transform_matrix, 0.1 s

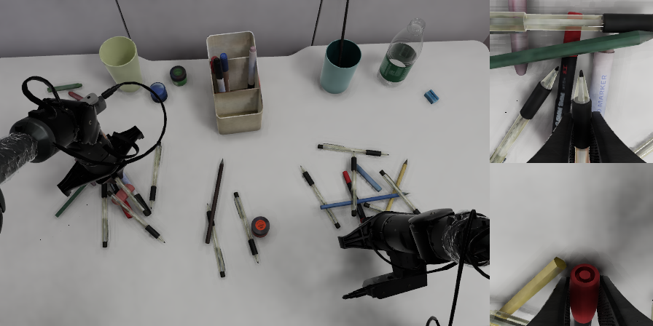R 225 -238 16, 30 13 -94, -23 97 6, 14. L 339 230 43, 1 -3 -100, 64 -77 3, 9. Camera 18 0 838, 39 -2 -92, -4 -100 0
right matrix: -0.927 -0.226 0.300 0.225 -0.194 0.972 0.132 -0.238 -0.321 0.064 -0.945 0.016; gripper: 0.014
left matrix: 0.767 0.641 0.010 0.339 0.641 -0.767 -0.025 0.230 -0.009 0.026 -1.000 0.043; gripper: 0.009

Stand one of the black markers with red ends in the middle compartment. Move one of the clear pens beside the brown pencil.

right matrix: -0.947 -0.204 0.248 0.214 -0.139 0.956 0.257 -0.234 -0.289 0.209 -0.934 0.023; gripper: 0.000
left matrix: 0.780 0.621 0.074 0.333 0.625 -0.780 -0.044 0.207 0.030 0.081 -0.996 0.068; gripper: 0.000
